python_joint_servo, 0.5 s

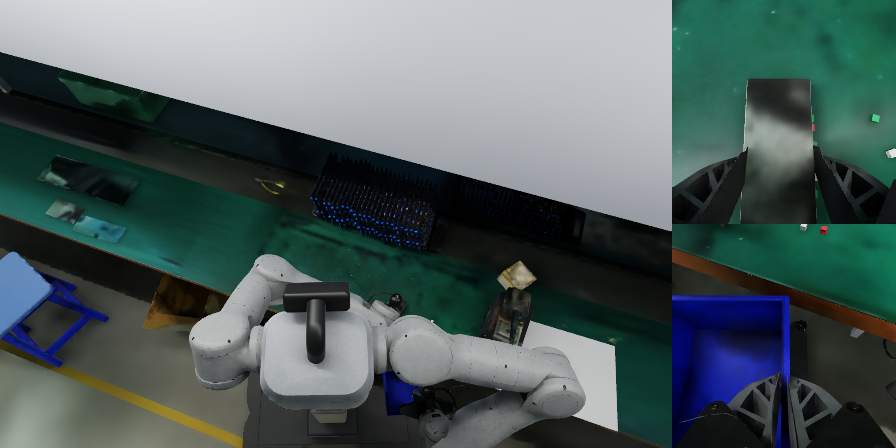R joints -150 -11 30 -120 31 -39 -59, -24 -277 4, 57 4 -82, 6 -100 -1, 3. L joints 38 -97 20 -96 -114 8 78, 205 -208 23, 35 -24 -91, -57 -82 0, 49. Camera -170 -49 1333, 48 1 -88, -1 -100 -2
right.servo_j([-2.614, -0.195, 0.518, -2.088, 0.539, -0.688, -1.032])
right.gripper.move(0.003)
left.servo_j([0.663, -1.700, 0.341, -1.669, -1.991, 0.136, 1.357])
left.gripper.move(0.049)

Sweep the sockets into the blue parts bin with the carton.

right.servo_j([-2.522, -0.389, 0.594, -1.953, 0.851, -0.638, -0.880])
right.gripper.move(0.000)
left.servo_j([0.722, -1.913, 0.361, -1.471, -2.015, 0.121, 1.368])
left.gripper.move(0.032)
